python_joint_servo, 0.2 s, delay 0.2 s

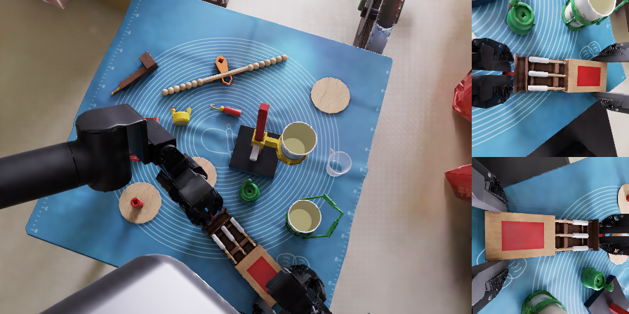R joints -4 -48 63 -120 -18 45 2, 188 -66 7, 19 47 -86, 93 -38 0, 70. L joints -15 45 -51 -95 -17 4 -63, 264 122 21, -19 -47 -86, -93 37 0, 6. Camera 165 10 941, 25 12 -96, 43 -90 0
right.servo_j([-0.076, -0.846, 1.095, -2.102, -0.312, 0.783, 0.037])
right.gripper.move(0.070)
left.servo_j([-0.257, 0.777, -0.884, -1.651, -0.298, 0.076, -1.095])
left.gripper.move(0.006)

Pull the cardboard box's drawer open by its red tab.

right.servo_j([-0.078, -0.843, 1.096, -2.101, -0.313, 0.792, 0.036])
right.gripper.move(0.029)
left.servo_j([-0.262, 0.787, -0.879, -1.637, -0.291, 0.059, -1.097])
left.gripper.move(0.000)
